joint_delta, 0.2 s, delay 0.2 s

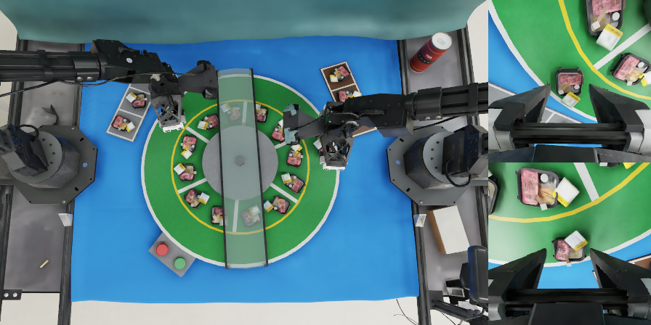R joints -12 -4 44 2 48 -1, 41 -210 57, -1 -4 -100, 100 -7 -1, 53. L joints 26 6 32 -4 52 16, 130 171 61, -1 1 -100, -98 -22 1, 49. Camera -174 -7 795, 23 0 -97, 0 -100 0

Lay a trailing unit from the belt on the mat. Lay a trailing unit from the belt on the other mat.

R601519435501536674508 L442497467503535585506
